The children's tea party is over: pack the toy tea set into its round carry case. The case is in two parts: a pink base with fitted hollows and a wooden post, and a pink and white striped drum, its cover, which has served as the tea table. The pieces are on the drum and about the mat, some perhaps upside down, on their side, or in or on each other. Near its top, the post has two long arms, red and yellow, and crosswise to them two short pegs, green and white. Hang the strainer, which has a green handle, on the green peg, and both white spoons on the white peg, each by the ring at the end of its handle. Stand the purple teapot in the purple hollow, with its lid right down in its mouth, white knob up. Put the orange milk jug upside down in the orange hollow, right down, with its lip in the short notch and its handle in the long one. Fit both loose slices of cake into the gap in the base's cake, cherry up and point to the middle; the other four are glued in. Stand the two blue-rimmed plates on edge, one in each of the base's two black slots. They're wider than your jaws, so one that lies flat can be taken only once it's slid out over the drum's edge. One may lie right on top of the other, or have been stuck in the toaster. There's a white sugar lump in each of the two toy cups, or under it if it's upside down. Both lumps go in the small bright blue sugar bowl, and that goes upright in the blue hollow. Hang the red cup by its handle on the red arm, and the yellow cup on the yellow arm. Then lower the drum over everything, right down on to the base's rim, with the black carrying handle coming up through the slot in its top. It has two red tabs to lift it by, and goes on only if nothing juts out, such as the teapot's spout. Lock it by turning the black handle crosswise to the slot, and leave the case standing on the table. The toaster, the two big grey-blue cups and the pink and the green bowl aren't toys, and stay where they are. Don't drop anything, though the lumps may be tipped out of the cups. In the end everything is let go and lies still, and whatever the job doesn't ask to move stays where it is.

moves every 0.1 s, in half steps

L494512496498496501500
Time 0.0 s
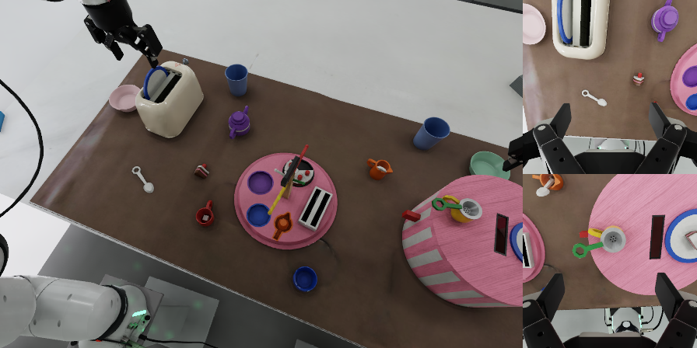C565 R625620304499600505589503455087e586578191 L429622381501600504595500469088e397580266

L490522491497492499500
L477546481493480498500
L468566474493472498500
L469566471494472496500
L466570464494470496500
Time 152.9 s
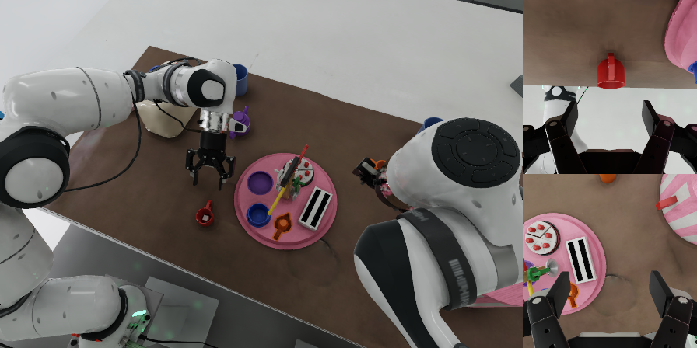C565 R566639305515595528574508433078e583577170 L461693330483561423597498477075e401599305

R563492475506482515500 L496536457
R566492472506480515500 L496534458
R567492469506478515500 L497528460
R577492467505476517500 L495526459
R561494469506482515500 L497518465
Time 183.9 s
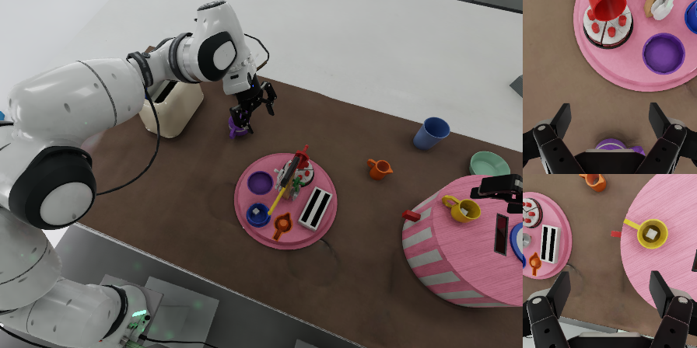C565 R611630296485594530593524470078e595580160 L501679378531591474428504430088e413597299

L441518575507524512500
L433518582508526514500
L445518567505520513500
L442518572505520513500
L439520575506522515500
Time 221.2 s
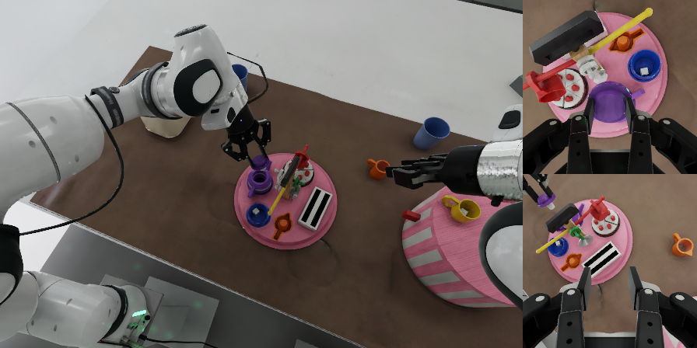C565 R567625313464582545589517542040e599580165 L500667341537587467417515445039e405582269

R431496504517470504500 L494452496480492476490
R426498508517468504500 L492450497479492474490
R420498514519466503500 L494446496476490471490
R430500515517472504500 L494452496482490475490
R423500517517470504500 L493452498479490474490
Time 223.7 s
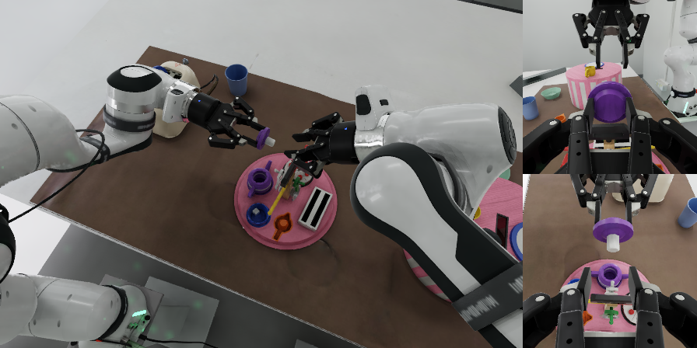C565 R518628328436567537545493589040e589578189 L501635338589505454454507412039e400581269

R496498500 L518492480
L521492481
L516494485
L511496489502494499490
L508496493502494499490
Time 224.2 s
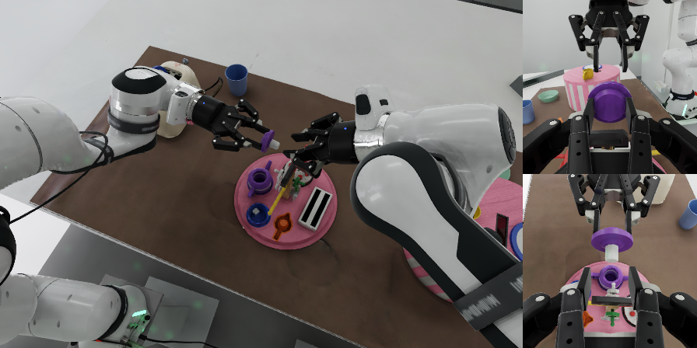C565 R517628328436567537545494589040e589578189 L504634336588504453453507412039e400581268

L504496494502494499490
L504496494503494501490
L504496494503494501490
L504496494503494501490
L500496496
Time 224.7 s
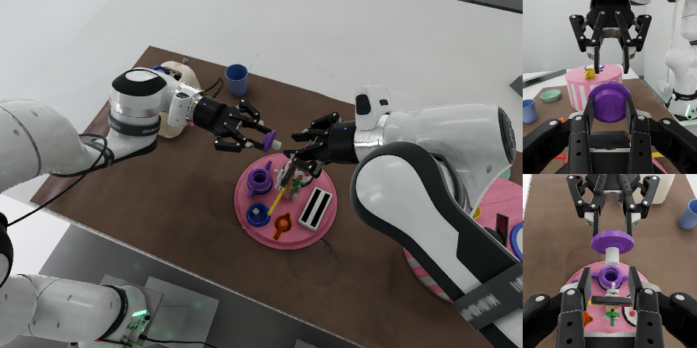C565 R517628328436567537545494589040e589578189 L505634335589505455455507411039e400581267

L497498497
L496498500
hold
hold
L503502503
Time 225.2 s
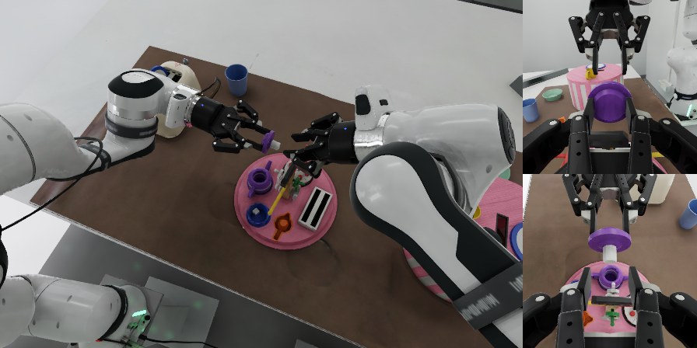C565 R517628328436567537545494589040e588578189 L504633335590505456456508411039e399580265

L503502503
L503502503
L503502503
L501502504
R493508505 L501502504
R485516510 L501502504
R480522514 L501502504
R477524518 L501502504
R478520520 L501502504
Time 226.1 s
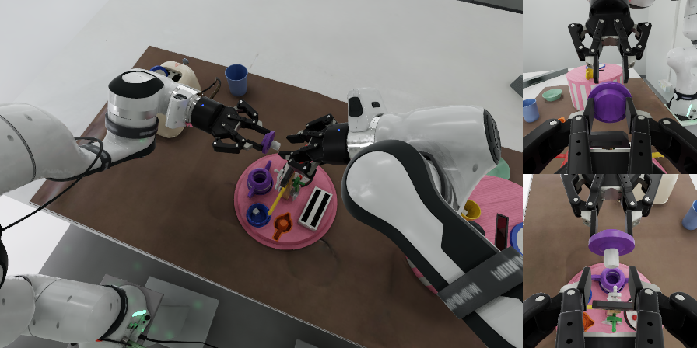C565 R514631329435567536545495589040e586578191 L504633335590505456456507411039e399580265

R481516518 L501502504
R484512515
R488512513
R489512511
R491514510 L501496502
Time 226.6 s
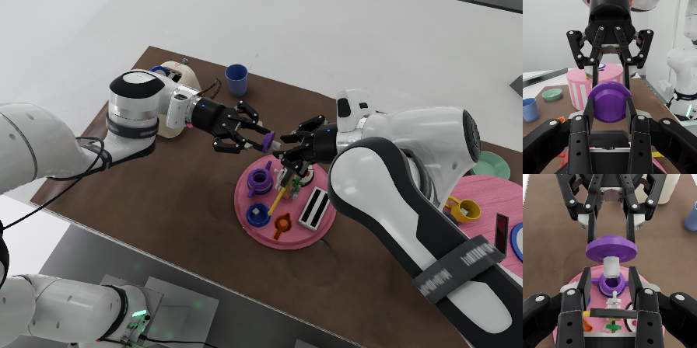C565 R512634331435567536545494589040e583578193 L504634335590505456456507411039e400580265

R495510509
R496504506
R498500505
R499498503
hold
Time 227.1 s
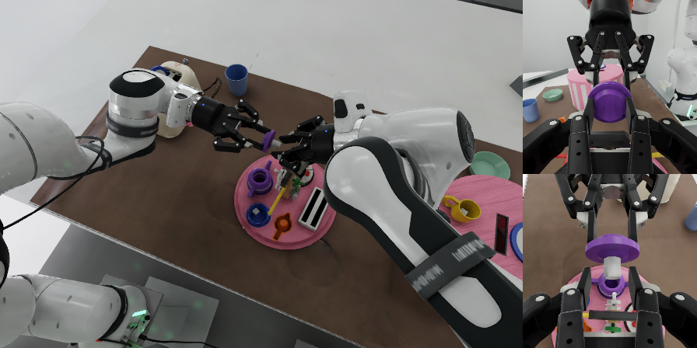C565 R511635332436567537545494589040e581578194 L504633335590505456456507411039e400580265

R499498503502502499460
R499498503502502499460
R500500500500502500462
R502502499500500500479
R499502498500500500484
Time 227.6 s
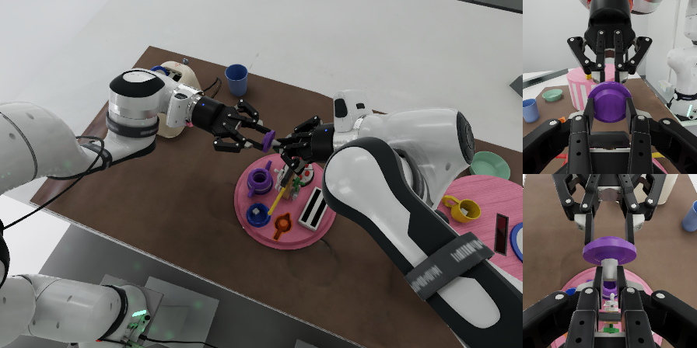C565 R511635332436567538545493589016e581578194 L504634335590505456456507411039e400580265

R499502498500500500484
R501502497500500500484
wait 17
L499500498500502500522
L499500498500502500522
L499500498500502500522
L500500500500500500515
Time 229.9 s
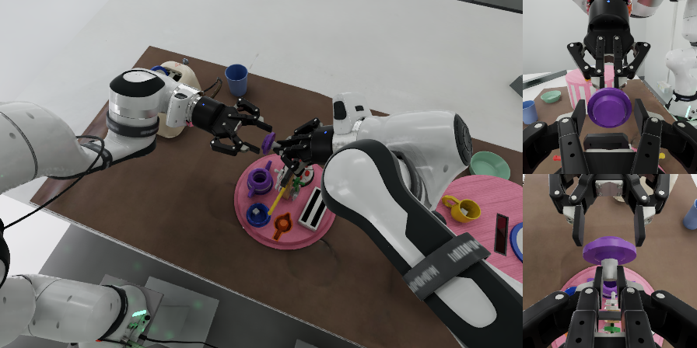C565 R511637332436567538545494589016e581578194 L504633335589504455455507411060e400580266

R498492501 L500504504
R498488501 L500506504
R498488501 L500506504
R498488501 L500506504
R498492501 L500506504
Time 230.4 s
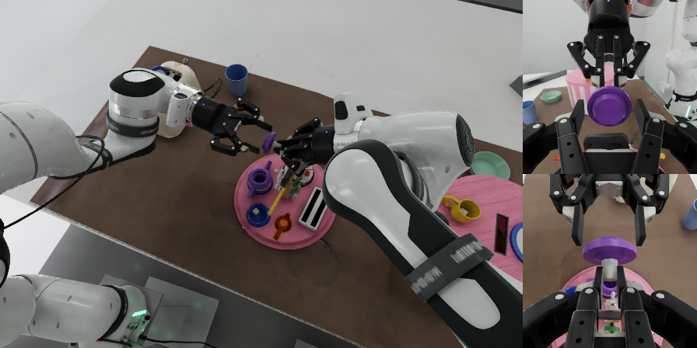C565 R511636332436567538546493589016e582578193 L504633335589504455455507411061e400580266

R496494501 L500506504
L499504503
L501504502
L493502503500496504500
L486500503497492508500
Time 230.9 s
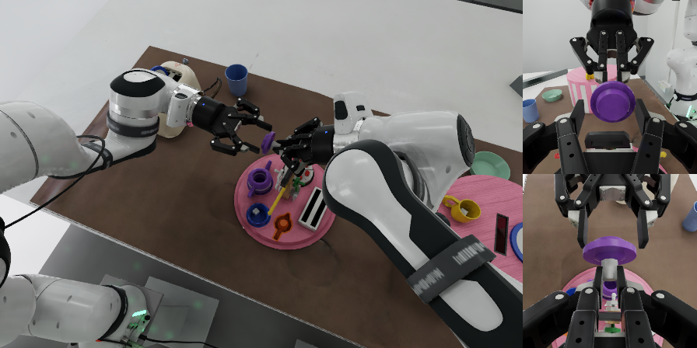C565 R511635331436566538545493589016e582578193 L504634336590505456456507411061e399580265

R514488497 L468498506491482514500
R523478489 L450496505484474524500
R524486490499494486490 L434490500479468530500
R522498491496490474490 L422486494479462534500
R509518496496486463490 L418486489478460537500
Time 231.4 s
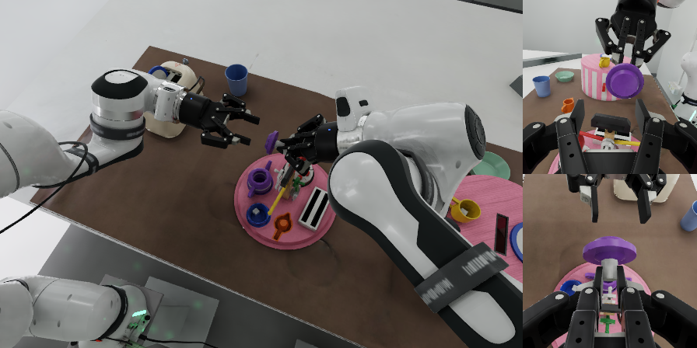C565 R513633330439571536540488591016e583578193 L497634342594513470470492405061e398580257

R500532506495486455490 L416490484478460537500
R492546518495486450490 L416492484478460537500
R492556529496486446490 L415496486478460537500
R491562538497486443490 L416498488476460537500
R495562541496486441490 L418498489476460537500
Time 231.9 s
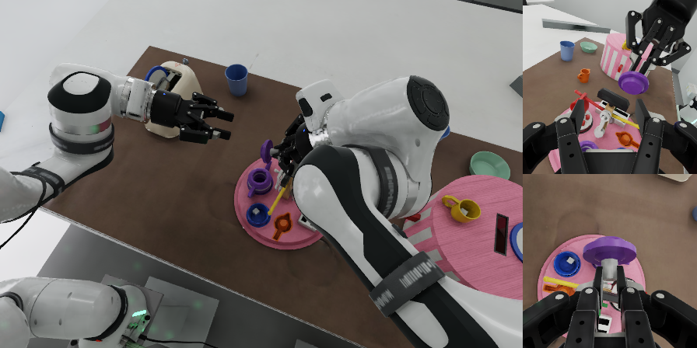C565 R510638329457586529522478595016e576579196 L484632344594531489498474404061e396580238

R496560540496486441490 L421498490477460535500
R498558539496486441490 L424498491477460535500
R498554537496488441490 L424500491477460535500
R499552537498486441490 L425502491478460537500
R499552537498486441490 L426504493478458537500
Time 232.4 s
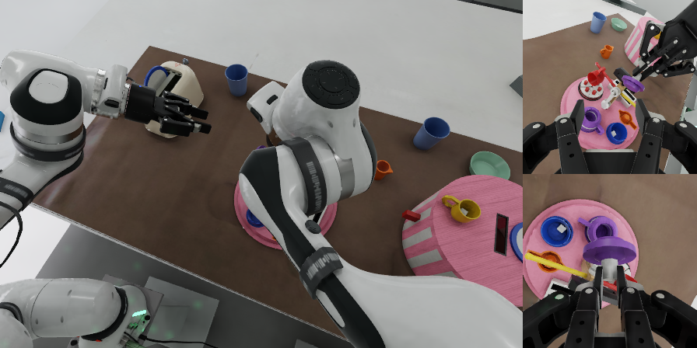C565 R508647332485596525501474597016e563584204 L471632346586550504527462411061e398584226

R499552535499486442490 L427502494478458537500
R499550535499486442490 L428500496478458537500
R498550533500484440490 L426498499478458537500
R500548532500482440490 L427496501478458537500
R498548533500482440490 L427494501478458537500
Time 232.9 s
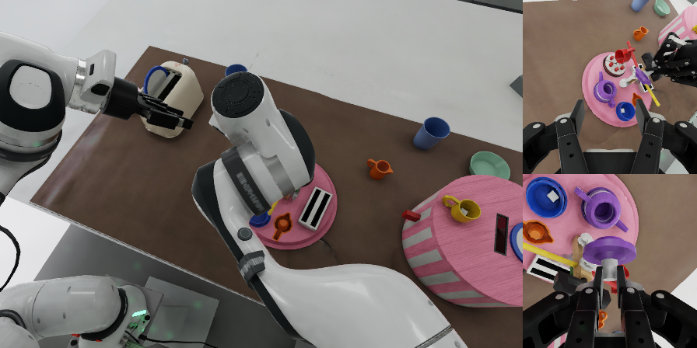C565 R505654335514596526481477595016e550591210 L458632349570569515556459428061e403587219

R500548532500482440490 L427494501478458537500
R501548534500482440490 L426492499475460536500
R501548534500482440490 L426492497475460536500
R500548532499482438490 L426492497475460536500
R500546532499482438490 L426492499475458536500
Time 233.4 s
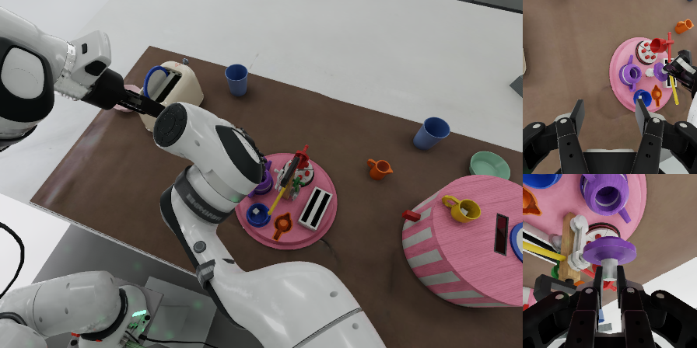C565 R502662339541586530461486591016e538601215 L445631351550585518579465450061e408588220

R498546533500482440490 L426494499475458536500
R501556530500484446490 L437494499478464530500
R504566526501488452490 L449494501482472524500
R511572522499494466490 L468498500487482516500
R515568516499498477490 L480500499489488511500
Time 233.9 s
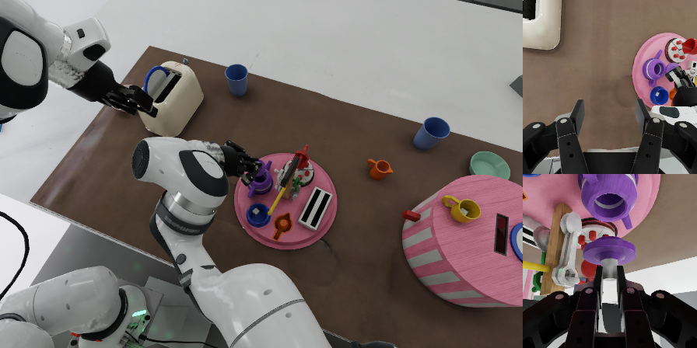C565 R500674341557574535450498587016e529612218 L435630352533593518591474468061e413588222

R518558514500500485490 L490502495492494507500
R517546515503500490490 L493502494493496505500
R516538513503500492490 L493500494495496504500
R519536510503502492490 L495500493495496504500
R521538509502504493490 L496500495495496504500
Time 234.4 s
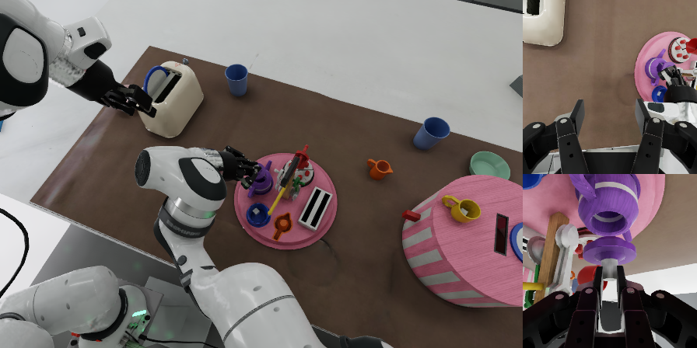C565 R499680342559572536449500586016e527615219 L434630352531594516592475470061e413587223

R522538506502504495490 L499500496
R521540509502504495490
R523540508502504495490
R523538508502504495490
R523534508502504495490
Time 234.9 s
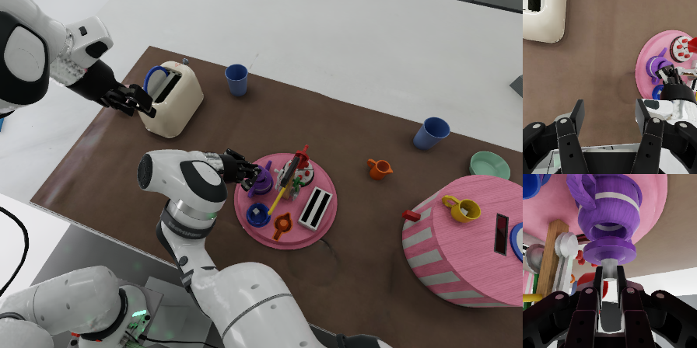C565 R499683342559572535449500586016e526616219 L434631352530594515593475471061e413587223

R523528508502504495490
R523522508502504495490
R521520509502504495490
R521520509503504497490
R518518508
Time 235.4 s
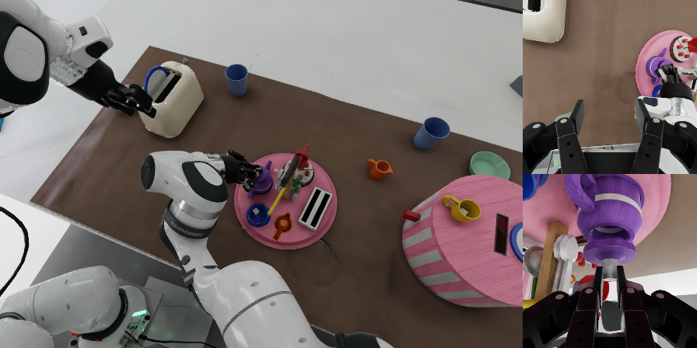C565 R501685343561571535450500587016e526616220 L434631352530594515593475471061e413587223

R513514506
R507506502
hold
R497496497
R497496497
R499496498
R499496498
R499496498
R499496498
R499496498
R499496498
R499496498
R499496498
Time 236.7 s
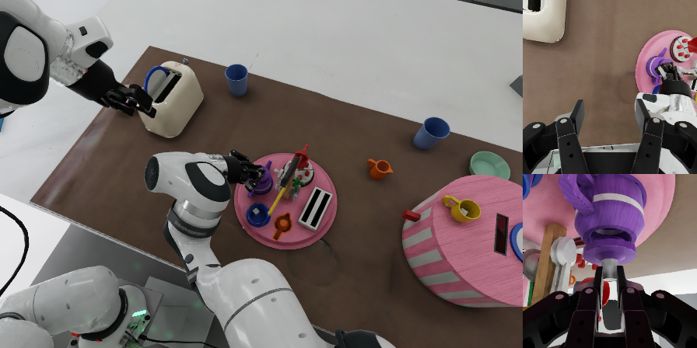C565 R502687343561571535450500587016e526617221 L434631352530594515593475471061e413587223

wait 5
R499502498
R497506497
R497506497
R499504496
R499504498
R501504497
R501504497
R501504497
R501504497
R502504499
R502504499
hold
hold
R500504500
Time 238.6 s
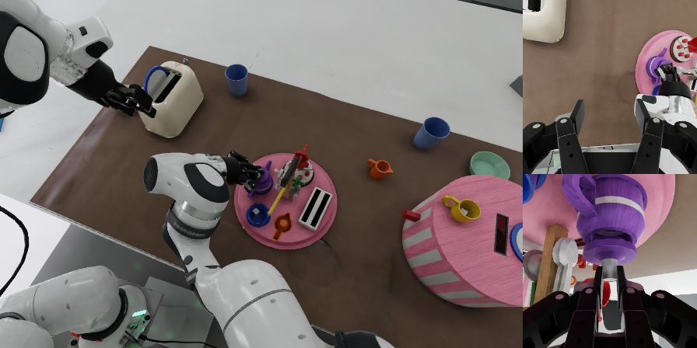C565 R501687342561571535450500587016e526617220 L434631352530594515593475471061e413587223

R499506503
R499510503
R499512503
R500516504
R500518504
R498518507
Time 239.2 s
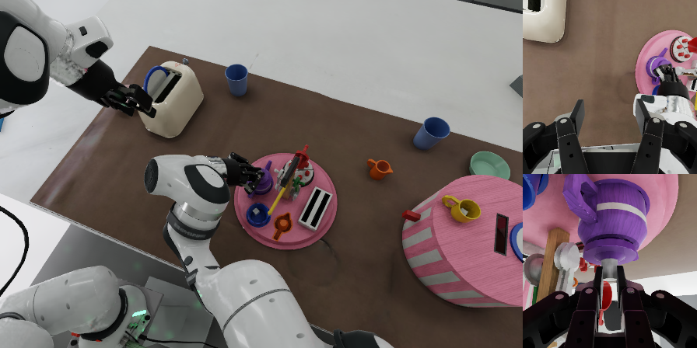C565 R502688342562571534451500587016e526617220 L434631352530594515593475471061e413587223

R498518507
R498514507
R498512507
R498512507
R498512507
R498512507
R498512505
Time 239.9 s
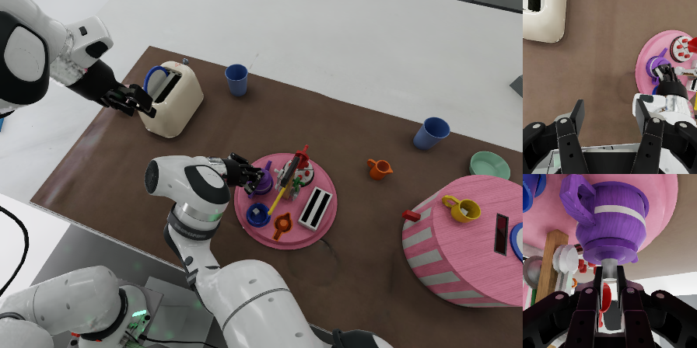C565 R501689342562571535451500587016e526617221 L434631352530594515593475471061e413587223

R500510504
R499508503
R499508503
R499508503500500500514
R499508503500500500514
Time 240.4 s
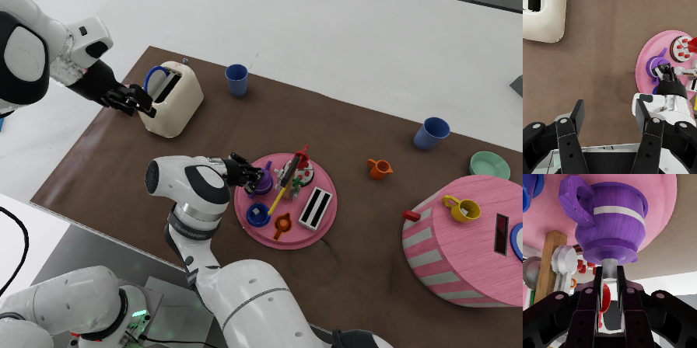C565 R501690343562571535451500587020e526618221 L434631352530594515593475471061e413587223

R499508503500498500514
R499504503500498500505
R499494503
R498486501
R498486501
R498486501
R498486501
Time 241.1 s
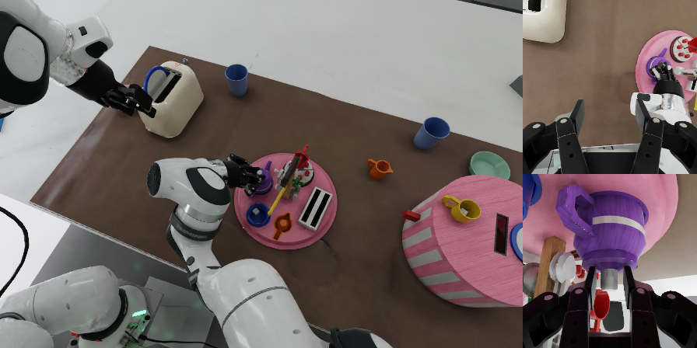C565 R501692343561571535450500587030e525618221 L434630352530594515593475471061e413587223

R500488500
R500490500
R494486496
R487482490
R476462484
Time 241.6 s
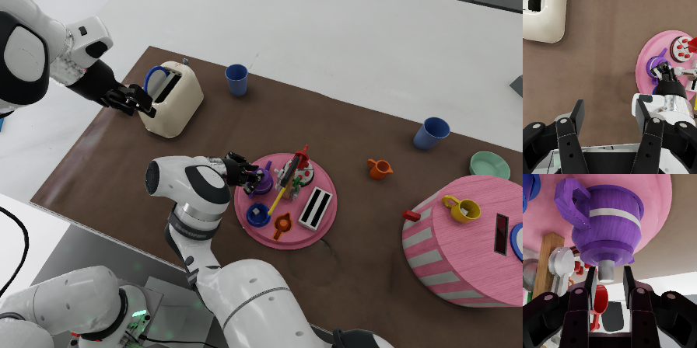C565 R500689343560571536450498587030e526617221 L434630352530594515593475471061e413587223

R469444476498502501500
R502422493495504509500
R536408514492506518500
R573400533489506526500
R594400542487508533500
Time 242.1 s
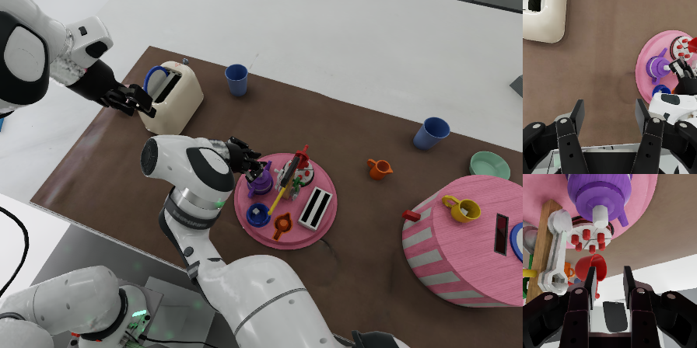C565 R505673346557575535453494588030e531612221 L434630352530594515593475471061e413587223

R599408543484508536500
R592418541485506538500
R579440531486504536500
R570460524488504530500
R559476518489504526500
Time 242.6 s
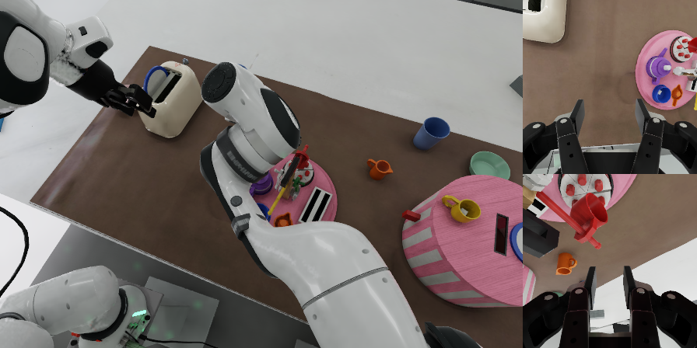C565 R526656355542586528460490591030e545604225 L434630352530594515593475471061e413587223

R557490514489502526540
R561496513489502526540
R569498511489502526540
R545502506491500521526
R546508503493500520513
